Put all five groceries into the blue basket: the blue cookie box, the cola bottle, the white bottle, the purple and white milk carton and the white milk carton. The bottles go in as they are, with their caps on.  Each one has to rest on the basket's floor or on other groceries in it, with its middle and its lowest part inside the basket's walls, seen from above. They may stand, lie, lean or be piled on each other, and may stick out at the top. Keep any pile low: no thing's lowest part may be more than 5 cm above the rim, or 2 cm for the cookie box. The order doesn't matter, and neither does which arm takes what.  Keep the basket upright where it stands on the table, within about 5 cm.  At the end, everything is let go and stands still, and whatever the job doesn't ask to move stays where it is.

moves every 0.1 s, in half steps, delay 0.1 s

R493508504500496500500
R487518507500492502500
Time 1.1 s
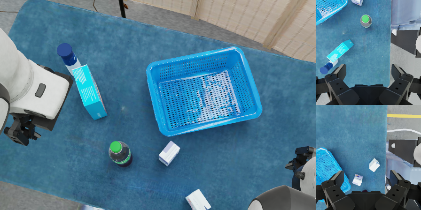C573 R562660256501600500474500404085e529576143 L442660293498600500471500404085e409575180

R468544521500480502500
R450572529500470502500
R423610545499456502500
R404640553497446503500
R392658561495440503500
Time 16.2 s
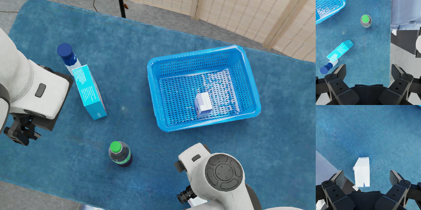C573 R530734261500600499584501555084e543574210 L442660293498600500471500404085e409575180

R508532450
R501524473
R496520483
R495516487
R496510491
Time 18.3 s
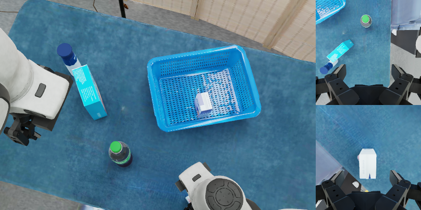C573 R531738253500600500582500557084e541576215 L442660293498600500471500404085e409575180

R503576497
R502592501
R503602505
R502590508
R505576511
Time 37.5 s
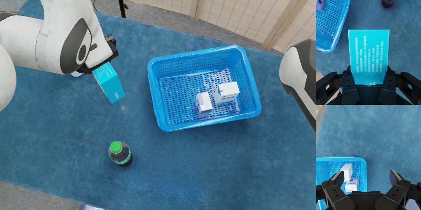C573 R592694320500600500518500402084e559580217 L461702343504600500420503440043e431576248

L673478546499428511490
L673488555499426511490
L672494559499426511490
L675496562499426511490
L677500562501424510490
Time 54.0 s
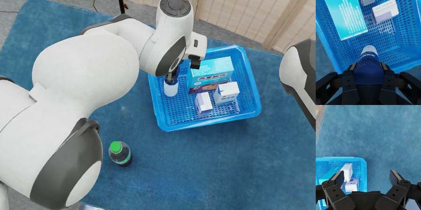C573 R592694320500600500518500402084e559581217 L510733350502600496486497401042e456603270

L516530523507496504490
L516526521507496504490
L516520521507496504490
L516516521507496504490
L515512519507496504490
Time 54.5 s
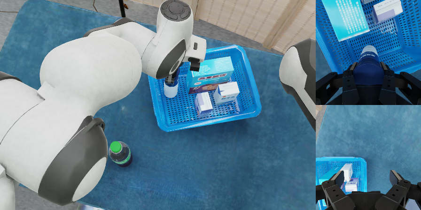C573 R592694320500600500518500402084e559581217 L510737350501600496486497401042e457606271

L513512519507496504490
L513510519507496504490
L513510519507496504490
L513510519507496504490
L513510519507496504490
L513512517507496504490
L512512515507496502490
L511510510
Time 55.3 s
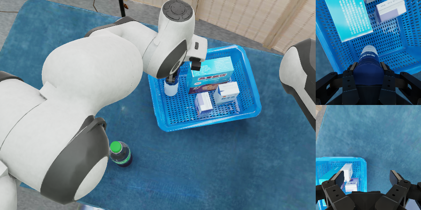C573 R592694320500600500518500402084e559581217 L511737352501600498486498401042e458607272

L508506506
L505504505
L503500505
L503500503
L503502503
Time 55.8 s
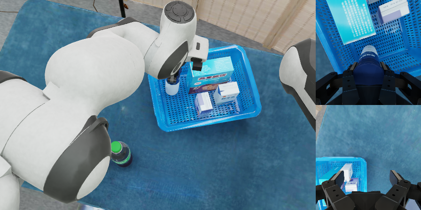C573 R592694320500600500518500402084e559581217 L512738352501600499487499401042e458608272

L502502501
hold
hold
hold
hold
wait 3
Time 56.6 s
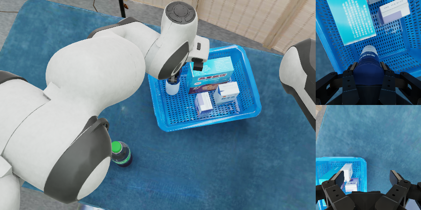C573 R592694320500600500518500402084e559581217 L512738352500600500488500401042e458608272

hold
hold
hold
L499500502500500500540
L497500503500500500540
L496500501500500500540
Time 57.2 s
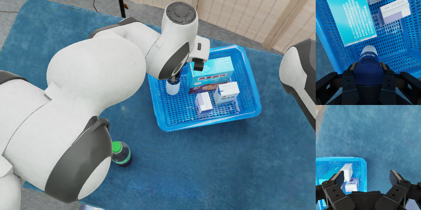C573 R592694320500600500518500402084e559581217 L512738353500600500488500401045e458608272

L496500501500500502537
L496502499499500502525
L493504496499500502513
L493506496
L492506494
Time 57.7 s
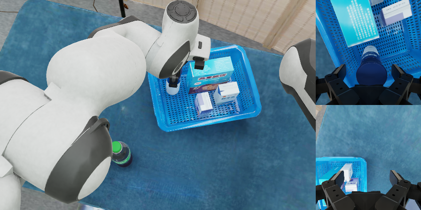C573 R592694320500600500518500402084e559581217 L513737353501600501488501401085e458608272

L492506494
L492506494
L492506494
L492506494
L492506494
L492506494
L495490495
L497474497
L496440493
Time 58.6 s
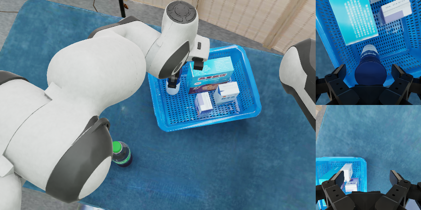C573 R592694320500600500518500402084e559581217 L512738353500600500488500401085e458608272

L495406489
L477378460500504500500
L458362432
L430366388500508500500
L406376351498510500500
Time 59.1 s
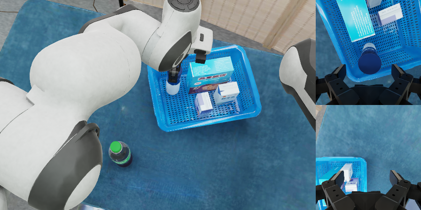C573 R592694320500600500518500402084e559581217 L511724352500600501487501401085e455599267

L389392326498514499500
L382404314500516498500
L381418310501518498500
L383426309501520496500
L385438311503520495500
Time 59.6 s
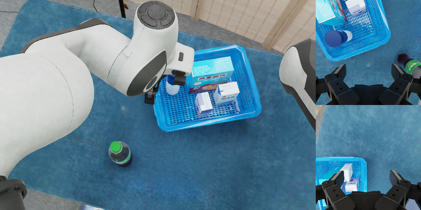C573 R592694320500600500518500402084e559581217 L495707327498600498483498402085e441578247

L389446316503520495500
L398460330505520495500
L406470342505520495500
L426490372507518494500
L440506396507514494500
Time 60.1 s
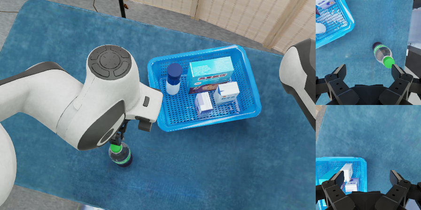C573 R592694320500600500518500402084e559581217 L477700299498600497475497403085e425568223

L462524431505512495500
L476534456505510495500
L490528476503510497500
L496518485503508497500
L499510490503508497500
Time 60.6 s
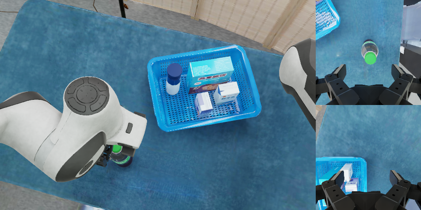C573 R592694320500600500518500402084e559581217 L471703289499600499473498404085e419567215

L500508492503508497500
L500508492501508498500
L498508490501508498500
L498508490501508498500
L498508490501508498500
L498508490501508498500
L498508490501508498500
L498506490501506498500
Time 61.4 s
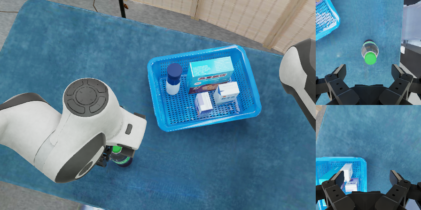C573 R592694320500600500518500402084e559581217 L471703289499600499472499404085e419567215

L498504492
L499500496
hold
hold
hold
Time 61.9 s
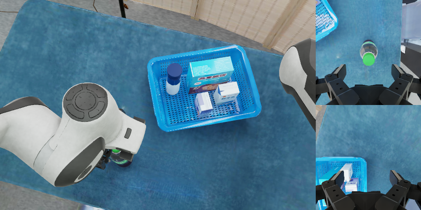C573 R592694320500600500518500402084e559581217 L471704288499600500469500405085e419567214

hold
hold
hold
hold
hold
hold
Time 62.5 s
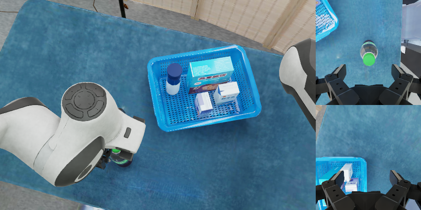C573 R592694320500600500518500402084e559581217 L471704288500600500470500405085e419567214

hold
hold
hold
hold
hold
hold
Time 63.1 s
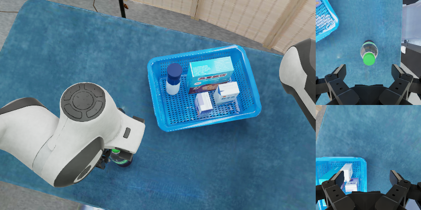C573 R592694320500600500518500402084e559581217 L471704288500600500470500405085e419567214

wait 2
L502516500
L502532500
L502562501
L503588503
L503596503
L505594505
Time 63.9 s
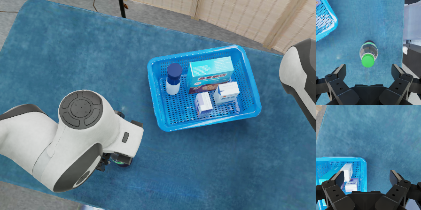C573 R592694320500600500518500402084e559581217 L470709287502600502470502405085e420567216

L506570507495500503500
L509548510
L509528512
L512516515
L513512517
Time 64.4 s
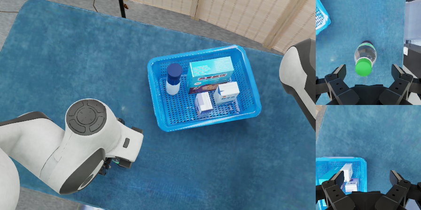C573 R592694320500600500518500402084e559581217 L469718286500600500470500405085e426568225

L513512517
L512512515
L510514514
L507514511
L504514507
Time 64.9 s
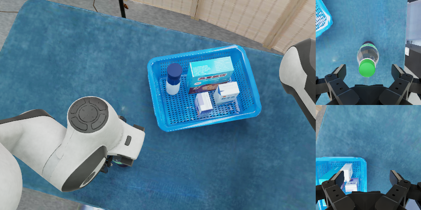C573 R592694320500600500518500402084e559581217 L470718287501600501470501405085e427569225

L503510505
L503510503
L503508503
L503508503
L503508503
L503508503
L503508503
L501508504
L501506504
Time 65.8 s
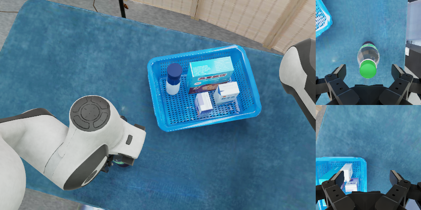C573 R592694320500600500518500402084e559581217 L471718288500600500470500405085e428569227

L500504502
hold
hold
hold
hold
L500500502500500500460
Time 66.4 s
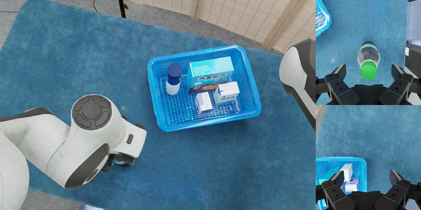C573 R592694320500600500518500402084e559581217 L471719288500600499470499405085e428569228

L500500502500500500460
L500500500500500500460
L500500500500500500460
L500500500500500500460
L500500500500500500460
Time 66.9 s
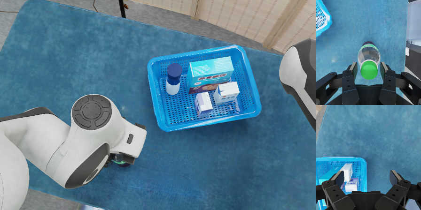C573 R592694320500600500518500402084e559581217 L471719288500600500470500405037e428569228

L500500500500500500469
L500500498500500500471
L500500498500500500471
L500500498500500500471
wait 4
L500484498
L500468498
L500426500
L500386500
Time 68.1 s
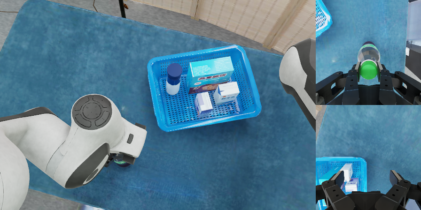C573 R592694320500600500518500402084e559581217 L471719288500600499470499405029e427569226

L503330505
L509288510
L523270525507500496490
L536270536507500496490
L563300560505500497490
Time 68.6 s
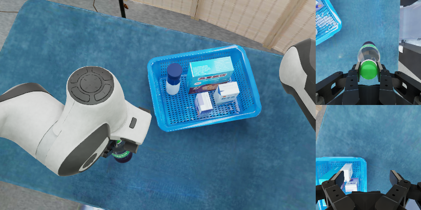C573 R592694320500600500518500402084e559581217 L474693291499600498469498405029e418567212

L585330581
L607382603
L621426618
L630488628497494505490
L636534634495492505490
